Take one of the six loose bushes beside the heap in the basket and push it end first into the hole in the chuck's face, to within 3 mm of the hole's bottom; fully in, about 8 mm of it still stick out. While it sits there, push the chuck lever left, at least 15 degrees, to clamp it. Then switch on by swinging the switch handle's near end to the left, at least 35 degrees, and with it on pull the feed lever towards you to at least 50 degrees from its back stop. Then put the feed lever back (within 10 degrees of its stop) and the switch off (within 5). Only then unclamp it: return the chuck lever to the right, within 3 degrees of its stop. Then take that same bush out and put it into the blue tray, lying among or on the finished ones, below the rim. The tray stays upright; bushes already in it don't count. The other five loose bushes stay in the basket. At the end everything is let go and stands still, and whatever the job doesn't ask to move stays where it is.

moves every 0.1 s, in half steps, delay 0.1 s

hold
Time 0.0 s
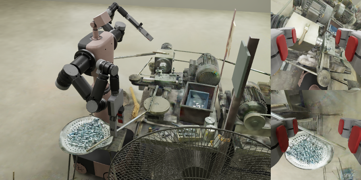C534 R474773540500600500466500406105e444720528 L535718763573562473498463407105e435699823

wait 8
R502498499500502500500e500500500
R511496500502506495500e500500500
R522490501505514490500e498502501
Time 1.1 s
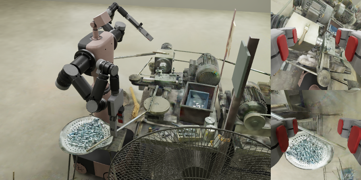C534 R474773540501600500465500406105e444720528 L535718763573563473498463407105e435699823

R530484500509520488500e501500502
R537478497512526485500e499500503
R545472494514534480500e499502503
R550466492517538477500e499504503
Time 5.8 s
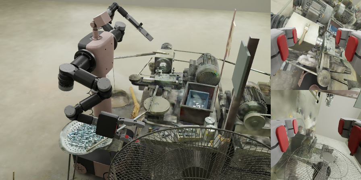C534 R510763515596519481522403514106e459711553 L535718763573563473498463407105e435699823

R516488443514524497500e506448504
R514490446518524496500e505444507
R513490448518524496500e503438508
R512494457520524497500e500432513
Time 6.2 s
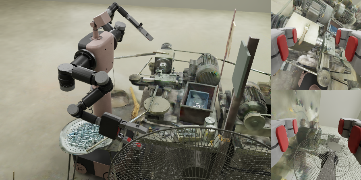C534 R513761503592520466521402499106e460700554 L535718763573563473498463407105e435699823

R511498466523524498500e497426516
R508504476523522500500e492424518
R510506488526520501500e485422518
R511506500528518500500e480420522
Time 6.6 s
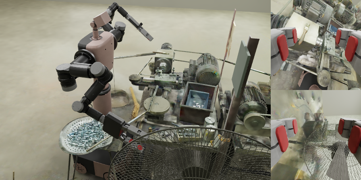C534 R514763496584528454519404477106e459685557 L535718763573563473498463407105e435699823

R512504515526516501500e476422522
R510506528525514504500e468422524
R511506541527510503500e463422528
R508504550525508506500e457426528
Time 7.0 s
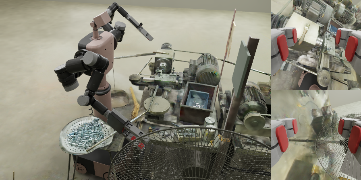C534 R516766500577540451517412456106e453667562 L535718763573563473498463407105e435699823

R505504560522506509500e450426531
R504498569522502509500e446432532
R494498570519500510500e444438533
R490492572514500510500e440444535
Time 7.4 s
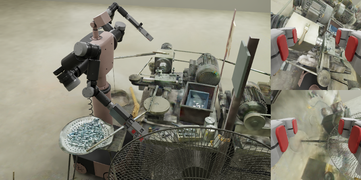C534 R516768513572554457522423440106e442652569 L535718763573563473498463407105e435699823

R484492572513498512500e436448536
R478488568509496514500e432454535
R473484559503496514500e432462535
R463484552500496513500e432468535
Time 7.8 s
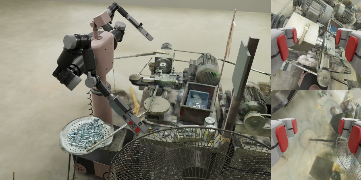C534 R511767528566565463530432434106e428642577 L535718763573563473498463407105e435699823

R458484543498496513500e432474535
R455484534497498514500e432480535
R453482522494500513500e433484533
R452478513491498512500e435490532
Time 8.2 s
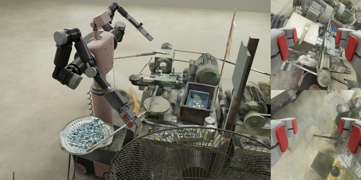C534 R500765537559572463539435435106e414636584 L535718763573563473498463407105e435699823

R451478505489498510500e439494531
R452476498487500511500e443498529
R457476494488502509500e448500525
R461478491489502506500e453502523
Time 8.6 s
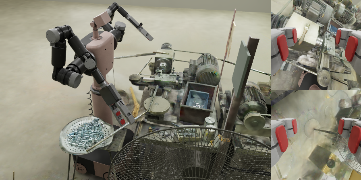C534 R489761538552574457546434441106e401635590 L535718763573563473498463407105e435699823

R461480487489502506500e458504520
R465480487489502506500e463504516
R472482487491502505500e471504513
R479486489492502503500e478504510
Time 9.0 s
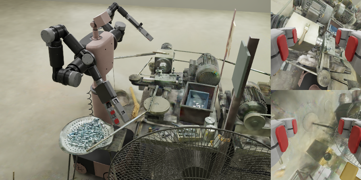C534 R480757536547573451548432445106e392636594 L535718763573563473498463407105e435699823

R485488493494502502500e484504508
R492492496e491502505
Re496500501
hold
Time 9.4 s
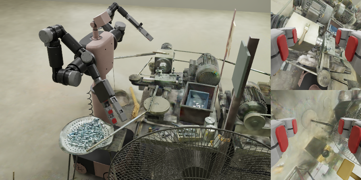C534 R478755534546572448549431447106e389636596 L535718763573563473498463407105e435699823

hold
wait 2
R495508504499500503500e505500502
R478530515500496513500e517496494
R456558527503490525500e529490479
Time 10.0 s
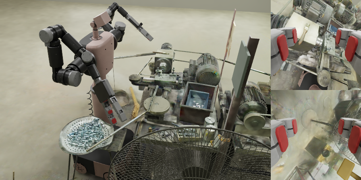C534 R476756535545573448550432447106e390636595 L535718763573563473498463407105e435699823

R435578537504486535500e545488466
R415586546503480544500e558488455
R403586548504476545500e568490448
R396580548504472547500e578498440
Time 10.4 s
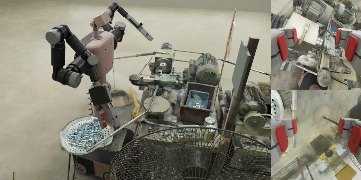C534 R461773543528584454574450454106e401634588 L535718763573563473498463407105e435699823

R394570547505468549500e587506434
R402558546506466547500e592516430
R420548542508466540500e591528429
R436542540508466533500e591538429
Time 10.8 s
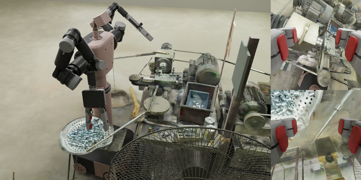C534 R439787552507592461595481474106e419636574 L535718763573563473498463407105e435699823

R453536541510468528500e585548431
R469536543515472522500e575554430
R487532541514476514500e565560438
R497530539512482509500e556560450
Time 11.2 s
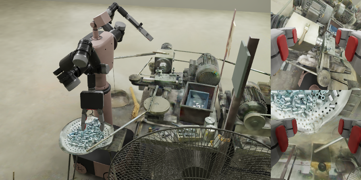C534 R431794560498595469600501496106e435646559 L535718763573563473498463407105e435699823

R503528537512486504500e546556456
R505522532511488502500e531548463
R504516524507494502500e520536474
R503510514505498502500e514522486
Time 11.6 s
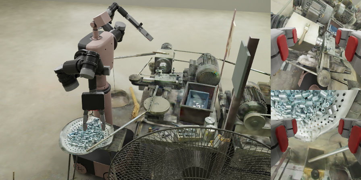C534 R432799566498597476600503506106e444657551 L535718763573563473498463407105e435699823

R500504506e502508493
hold
hold
hold
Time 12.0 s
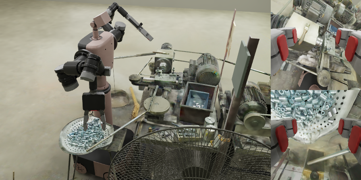C534 R432800567498597477600504507106e446660549 L535718763573563473498463407105e435699823

hold
R502504493497500499500e508504510
R506514475490500497500e524516519
R514526457485498495500e538532529
R521534452485496493500e545544537
R531538461487494488500e547552540
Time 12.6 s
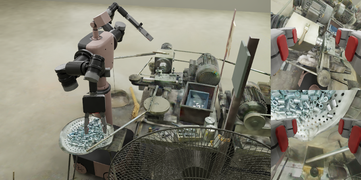C534 R435804561501595470600501507106e451664554 L535718763573563473498463407105e435699823

R539540477493494486500e544556544
R539538496497492486500e535550543
R534532507500494487500e527544539
R519520512502494493500e515528522
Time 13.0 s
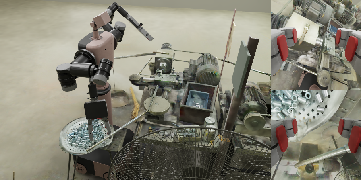C534 R444812557513593465599490510106e460674562 L535718763573563473498463407105e435699823

R504508505e505510507
hold
hold
hold
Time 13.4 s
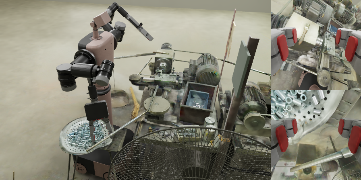C534 R445814558516593466598487512106e462678565 L535718763573563473498463407105e435699823

hold
R501506502500500500464
R499512503500500500464
R498508501
R498506501500498500486
R497510503500496500482
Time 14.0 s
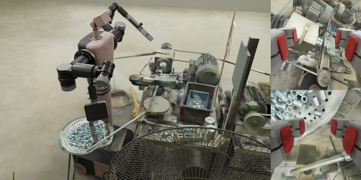C534 R445815558516593466598488513061e462680566 L535718763573563473498463407105e435699823

R497506503
R498506501500496500486e500498517
R498508501500494500483e502500523
R498506501
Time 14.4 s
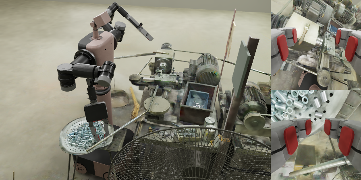C534 R444817558517593467598488515035e463681569 L535718763573563473498463407105e435699823

R500506500
R501506502
R501506502
R500506500
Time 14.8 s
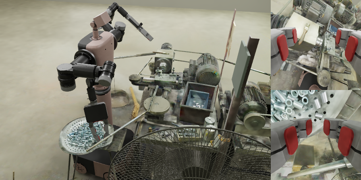C534 R445818558517593467598488517034e464682571 L535718763573563473498463407105e435699823

R502506499
R502504499
R500504500e498494513
R500504500e499496515
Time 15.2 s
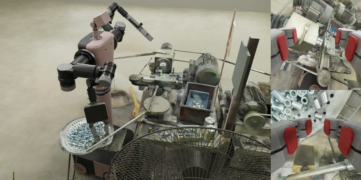C534 R444820559517593467598488517035e464683571 L535718763573563473498463407105e435699823

R503504501
R500504500
R500504500
R500504500
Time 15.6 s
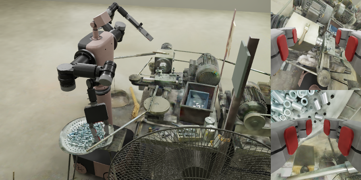C534 R445820559517593467598488517035e464683573 L535718763573563473498463407105e435699823

R500504500
R500504500
R500506500
R503504501
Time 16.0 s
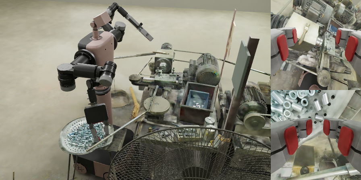C534 R445821559517593467598488517034e464684573 L535718763573563473498463407105e435699823

Re497492510
Re497492510
hold
hold
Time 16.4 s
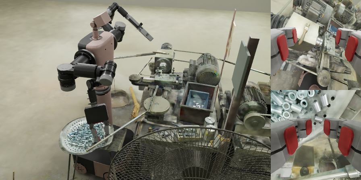C534 R445822559517593467598488517034e464684574 L535718763573563473498463407105e435699823

hold
hold
hold
hold
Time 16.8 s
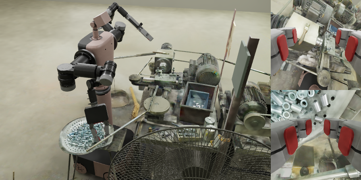C534 R445822559517593467598488517036e464684574 L535718763573563473498463407105e435699823

hold
hold
hold
hold
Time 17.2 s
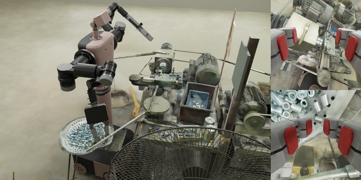C534 R445822559517593467598488517035e464684574 L535718763573563473498463407105e435699823

hold
hold
hold
hold
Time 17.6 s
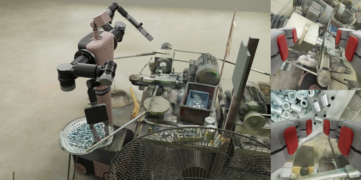C534 R445822559517593467598488517033e464684574 L535718763573563473498463407105e435699823

hold
hold
hold
hold
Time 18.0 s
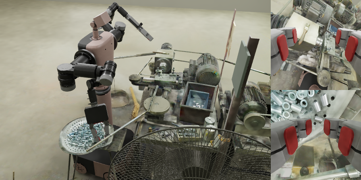C534 R445822559517593467598488517035e464684574 L535718763573563473498463407105e435699823

hold
hold
hold
hold
